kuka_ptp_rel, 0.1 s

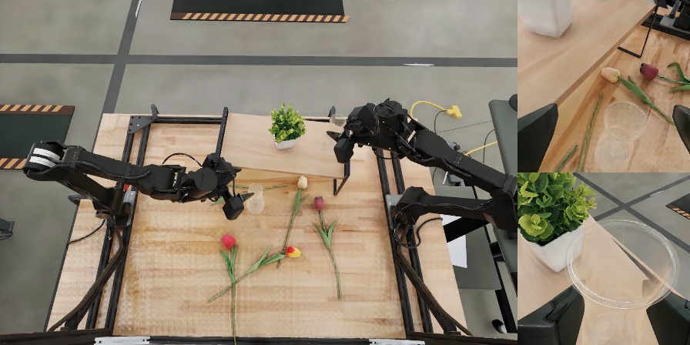R joints -36 53 45 -23 -1 0, 189 -207 243, 52 69 -50, 80 -60 0, 39. L joints -5 82 51 -5 -25 -21, 39 51 193, 36 -78 -52, -89 -45 6, 81. Camera -310 14 1014, 42 -1 -91, 1 -100 1

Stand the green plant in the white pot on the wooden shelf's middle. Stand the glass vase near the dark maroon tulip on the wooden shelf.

R: GRIP(10.1)
L: PTP_REL {A1 -4.44, A2 0.04, A3 0.31, A4 -5.09, A5 -4.61, A6 -5.40}
L: GRIP(72.5)
